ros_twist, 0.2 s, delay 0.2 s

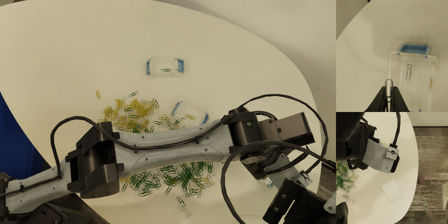R 275 -274 309, 45 0 -90, 2 -100 1, 98. L 396 -227 91, 26 -41 -87, -87 30 -39, 7. Camera 131 -103 799, 32 19 -93, 52 -85 0

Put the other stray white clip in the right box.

right_twist: {linear: {x: 0.000, y: 0.000, z: 0.000}, angular: {x: 0.00, y: 0.00, z: 0.00}}
right_gripper: {position: 0.098}
left_twist: {linear: {x: -0.001, y: 0.000, z: -0.003}, angular: {x: 0.00, y: 0.00, z: 0.00}}
left_gripper: {position: 0.004}
